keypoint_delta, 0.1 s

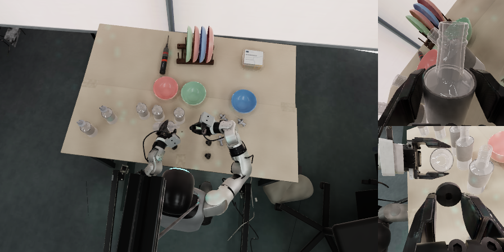R 30 1187 352, -84 52 14, 30 24 92, 28. L -82 1237 381, 38 26 89, 58 69 -44, 53. Camera 1367, 0 96 29, 100 0 0

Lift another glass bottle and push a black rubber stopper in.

R498495503503499514496493492 L516495499487500504506510495
